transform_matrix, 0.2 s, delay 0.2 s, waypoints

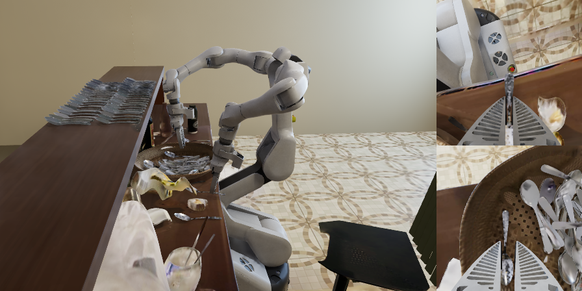R 481 -239 82, -13 5 -99, 21 98 2, 27. L 354 247 38, 22 -9 -97, 31 95 -2, 11. Camera 488 1785 814, -10 -93 -34, -99 10 0
right matrix: -0.968 0.212 -0.132 0.481 0.207 0.977 0.049 -0.239 0.139 0.020 -0.990 0.082; gripper: 0.027
left matrix: -0.926 0.305 0.222 0.354 0.292 0.952 -0.091 0.247 -0.239 -0.020 -0.971 0.038; gripper: 0.011

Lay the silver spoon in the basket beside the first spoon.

right matrix: -0.883 0.452 -0.128 0.467 0.436 0.890 0.134 -0.174 0.175 0.063 -0.983 0.156; gripper: 0.028
left matrix: -0.874 0.420 0.245 0.367 0.406 0.907 -0.108 0.199 -0.268 0.005 -0.963 0.103; gripper: 0.005
